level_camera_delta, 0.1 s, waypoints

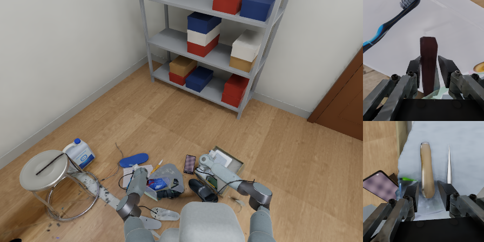R 201 1336 692, 16 91 37, 79 11 -61, 32. L -343 1534 682, -19 93 33, 80 -5 60, 28. Camera 1548, 0 76 65, 100 0 0

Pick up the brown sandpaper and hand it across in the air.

R490460490499500501501 L490480520499500500494
